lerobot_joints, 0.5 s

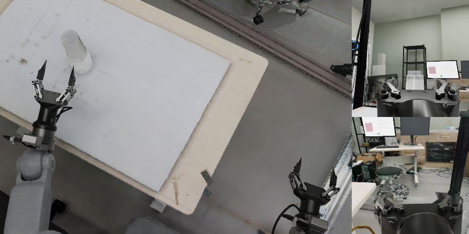R joints -77 81 33 114 7 -24 -7, 535 -214 147, 95 13 -28, 14 -99 0, 88. L joints 84 -74 -60 -88 -32 -29 17, 438 562 192, 93 25 27, 26 -97 1, 82. Camera 120 10 1271, 29 16 -94, 47 -88 0
{"right_j1.pos": -77.1, "right_j2.pos": 81.2, "right_j3.pos": 32.8, "right_j4.pos": 114.4, "right_j5.pos": 6.7, "right_j6.pos": -24.1, "right_j7.pos": -7.4, "right_grip.pos": 100, "left_j1.pos": 83.5, "left_j2.pos": -73.9, "left_j3.pos": -60.2, "left_j4.pos": -88.0, "left_j5.pos": -31.7, "left_j6.pos": -28.6, "left_j7.pos": 17.5, "left_grip.pos": 93}

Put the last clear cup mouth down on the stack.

{"right_j1.pos": -77.1, "right_j2.pos": 81.2, "right_j3.pos": 32.8, "right_j4.pos": 114.4, "right_j5.pos": 6.7, "right_j6.pos": -24.1, "right_j7.pos": -7.4, "right_grip.pos": 100, "left_j1.pos": 85.3, "left_j2.pos": -74.4, "left_j3.pos": -60.8, "left_j4.pos": -89.7, "left_j5.pos": -32.1, "left_j6.pos": -28.8, "left_j7.pos": 17.8, "left_grip.pos": 94}
